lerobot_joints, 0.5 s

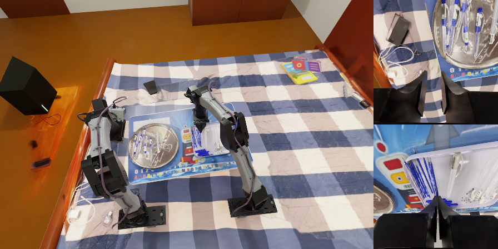R joints 23 141 128 -79 0 29, 396 -63 60, -3 -1 -100, -10 -99 1, 1. L joints 16 98 83 -60 8 26, 330 336 142, 29 -7 -95, -18 -98 1, 24. Camera -142 41 981, 53 -3 -85, -9 -100 -2
{"right_j1.pos": 22.7, "right_j2.pos": 140.8, "right_j3.pos": 128.3, "right_j4.pos": -79.5, "right_j5.pos": -0.1, "right_j6.pos": 28.8, "right_grip.pos": 1, "left_j1.pos": 16.3, "left_j2.pos": 97.8, "left_j3.pos": 82.8, "left_j4.pos": -59.7, "left_j5.pos": 8.2, "left_j6.pos": 25.5, "left_grip.pos": 28}

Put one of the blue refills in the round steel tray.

{"right_j1.pos": 26.9, "right_j2.pos": 139.5, "right_j3.pos": 126.9, "right_j4.pos": -73.3, "right_j5.pos": -5.7, "right_j6.pos": 35.8, "right_grip.pos": 0, "left_j1.pos": 16.3, "left_j2.pos": 97.8, "left_j3.pos": 82.8, "left_j4.pos": -59.7, "left_j5.pos": 8.2, "left_j6.pos": 25.5, "left_grip.pos": 28}
